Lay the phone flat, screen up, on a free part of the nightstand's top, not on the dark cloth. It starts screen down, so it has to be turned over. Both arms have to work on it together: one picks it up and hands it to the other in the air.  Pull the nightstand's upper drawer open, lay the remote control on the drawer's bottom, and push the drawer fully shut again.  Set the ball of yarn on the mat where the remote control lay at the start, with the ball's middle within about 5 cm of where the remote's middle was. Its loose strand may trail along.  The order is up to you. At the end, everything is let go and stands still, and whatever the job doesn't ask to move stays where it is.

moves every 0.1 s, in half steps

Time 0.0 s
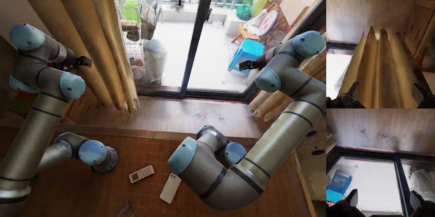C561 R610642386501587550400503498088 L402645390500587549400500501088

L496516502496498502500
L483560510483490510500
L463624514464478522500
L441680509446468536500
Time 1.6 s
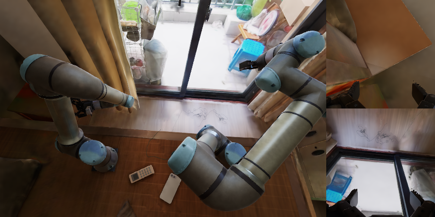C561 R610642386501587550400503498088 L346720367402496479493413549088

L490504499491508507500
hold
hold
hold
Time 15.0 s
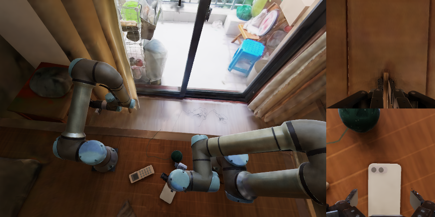C561 R519735261500600500588500452088 L336779415401499514501400500012

L500502500500500500488
L500502500500500500490
L500500500
hold
L500510502
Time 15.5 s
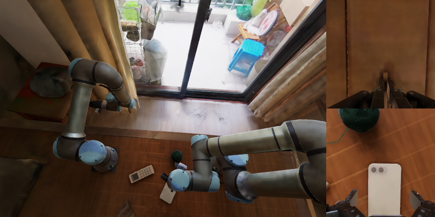C561 R519735261500600500588500452088 L336778415401499514501400500009

L500510502500500500514
L500508502
L498518502
L498516502500500500489
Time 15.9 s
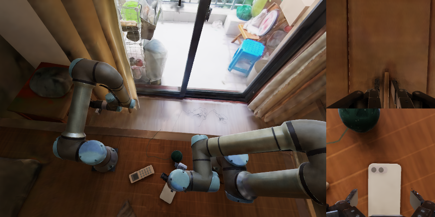C561 R519735261500600500588500452088 L336780416401499514501400500023

L498512502500500500486
L500502500500500500486
L500506500500500500489
L500510500500500500492
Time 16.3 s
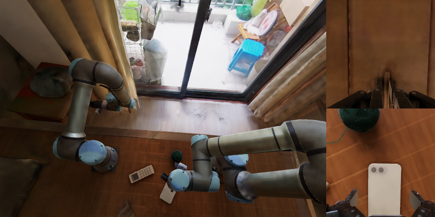C561 R519735261500600500588500452088 L336779416401499514501400500013

L500510500500500500494
L498516502
L498516502
L498518502
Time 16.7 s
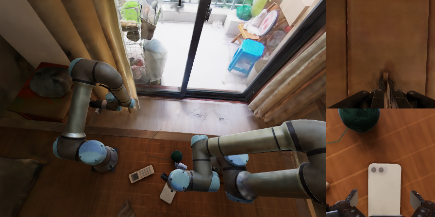C561 R519735261500600500588500452088 L336778416401499514501400500009

L498516502
L498520502
L498518502
L498516502
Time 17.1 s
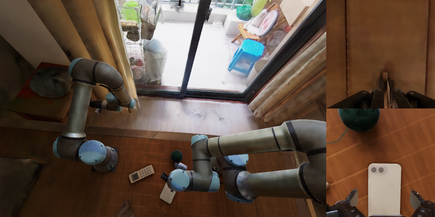C561 R519735261500600500588500452088 L337778416401499514501400500009

L496518502
L496518502
L496516502
L496520502
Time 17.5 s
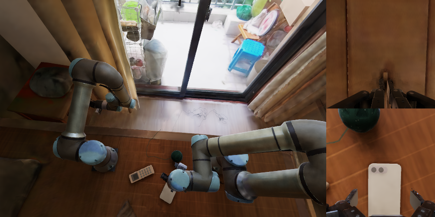C561 R519735261500600500588500452088 L337778415401499514501400500008

L494518503
L496516502
L494520505
L494518505
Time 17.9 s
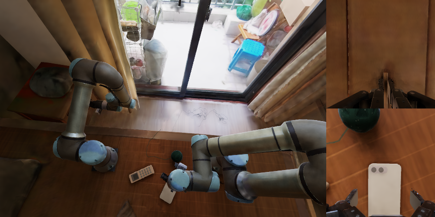C561 R519735261500600500588500452088 L337778415401499514501400500009

L496516504
L495522509
L495518507
L494502497
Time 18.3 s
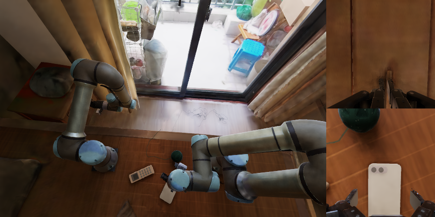C561 R519735261500600500588500452088 L337780416401499514501400500009

L490502501
L492502499
L494502499
L492502501
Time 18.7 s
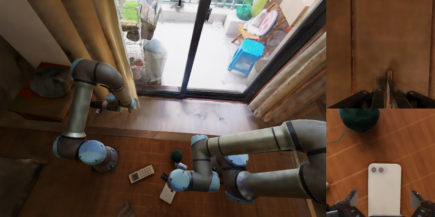C561 R519735261500600500588500452088 L337780416401499514501400500009

L494502501
L492500503
L494500501
L492500505
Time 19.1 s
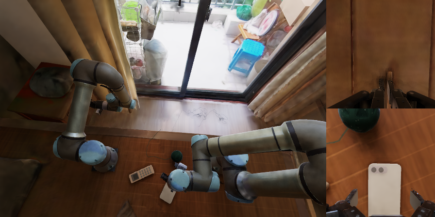C561 R519735261500600500588500452088 L337781415401499514501400500009

L494500503
L492500503
L494500501
L492500503
